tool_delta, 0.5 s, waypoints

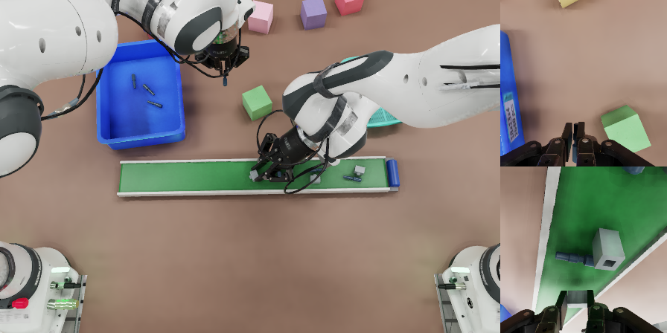R 4 983 337, -66 71 -25, 34 -2 -94, 23. L -81 900 584, -1 100 4, 100 1 4, 7. Camera 1038, -2 94 34, 100 2 0

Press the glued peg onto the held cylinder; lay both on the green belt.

R495499494501499497477 L504505504499501500493
